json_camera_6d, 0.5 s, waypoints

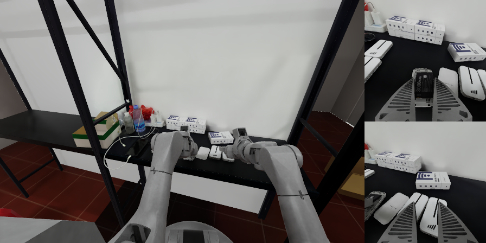R 234 141 788, -7 12 99, 100 -5 8, 53. L 40 155 813, 15 24 96, 99 -7 -13, 46. Base. Camera 557, -1 -89 -46
{"right": {"position": [0.234, 0.141, 0.788], "rotation": [-0.056, -0.992, 0.112, 0.996, -0.047, 0.078], "gripper": 0.053}, "left": {"position": [0.040, 0.155, 0.813], "rotation": [-0.034, -0.968, 0.247, 0.989, -0.069, -0.134], "gripper": 0.046}, "base": [0.000, 0.000, 0.000]}

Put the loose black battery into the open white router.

{"right": {"position": [0.235, 0.141, 0.788], "rotation": [-0.056, -0.992, 0.113, 0.996, -0.047, 0.076], "gripper": 0.052}, "left": {"position": [0.040, 0.152, 0.813], "rotation": [-0.037, -0.970, 0.241, 0.988, -0.071, -0.136], "gripper": 0.039}, "base": [0.000, 0.000, 0.000]}
